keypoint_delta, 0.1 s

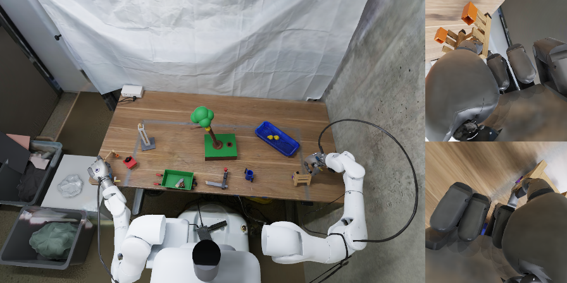R 563 1202 523, 21 93 -31, 9 -34 -94, 11, tips -25 -156 231, -24 -173 232, -7 -141 131, 15 -145 126, 32 -145 125. L -587 1204 588, -31 74 59, -74 -58 34, 9, tips -43 152 233, -44 169 234, -17 134 146, 1 139 144, 16 149 121. Camera 1299, 2 86 51, 100 -2 0

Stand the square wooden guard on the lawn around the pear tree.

R499465497481502503480512523m500500500 L513466502521504508506494511t500500500i500499500
